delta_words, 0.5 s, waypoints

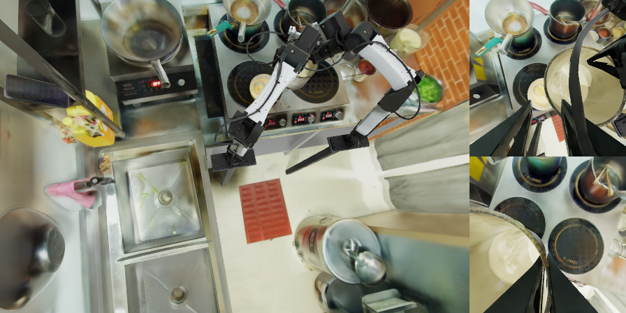R 393 782 630, -24 89 39, 86 1 51, 7. L 261 728 555, 10 79 60, 98 1 -18, 45. Camera 1382, 10 97 23, 100 -10 0

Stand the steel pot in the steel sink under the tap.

R right 3 away 1 tipaway 1 tipright 1 close 7 L right 11 down 40 away 40 tipaway 1 tipright 1 close 1
